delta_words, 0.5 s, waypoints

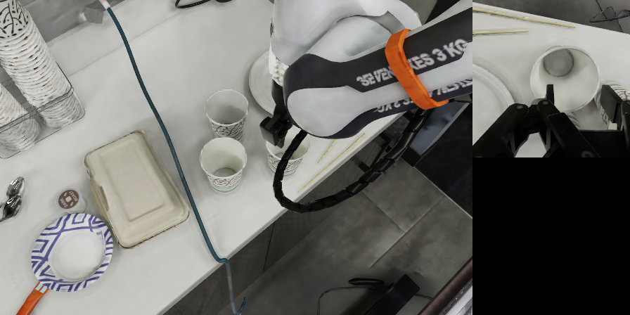R 86 621 374, 1 100 -2, -65 -1 -76, 53. Camera 777, -1 89 46, 100 1 0

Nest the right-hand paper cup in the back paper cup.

R right 5 down 12 away 4 tipaway 1 ccw 1 open 1
